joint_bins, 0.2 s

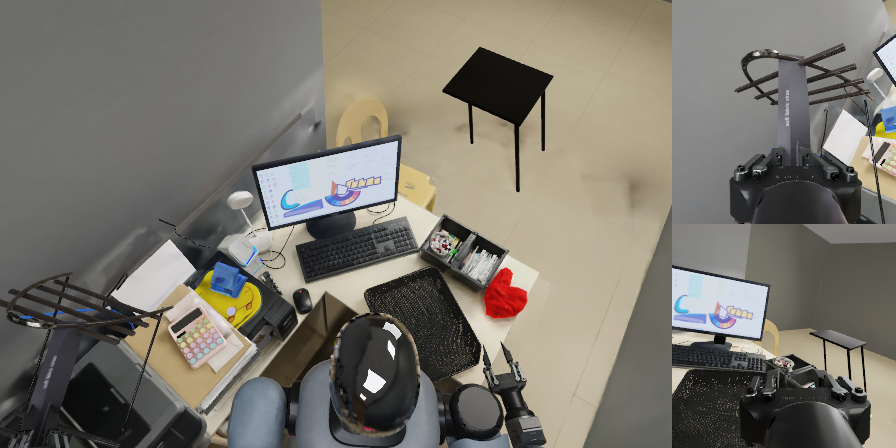R joints -157 81 74 138 37 32 -23, 203 -350 280, 97 13 -21, 17 -96 20, 44. L joints -34 88 -1 -103 -53 27 85, -41 531 683, 81 47 -36, 14 -74 -66, 22. Camera -118 44 1400, 52 3 -85, 5 -100 -1

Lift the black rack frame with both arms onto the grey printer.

128 128 128 128 128 128 128 109 134 126 135 131 129 116 128 0
